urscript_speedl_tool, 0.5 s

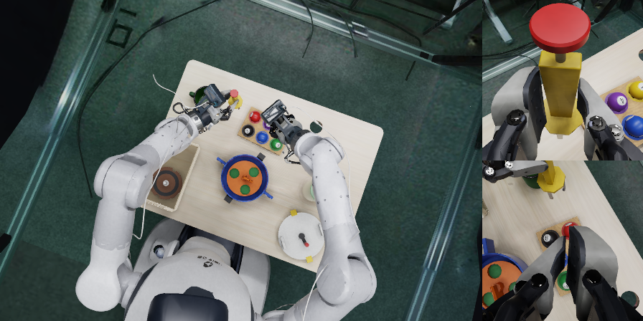R 93 1229 233, -50 64 58, 77 1 64, 0. L -22 1309 311, 78 28 56, 59 -2 -81, 25. Camera 1535, 0 100 8, 100 0 0

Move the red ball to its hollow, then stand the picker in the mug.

speedl(in_tool([-0.032, 0.021, -0.080, -0.01, 0.00, -0.01]), a=5) # right
rq_move(206) # right
speedl(in_tool([-0.030, -0.114, -0.079, 0.41, 0.01, -0.12]), a=5) # left
rq_move(255) # left
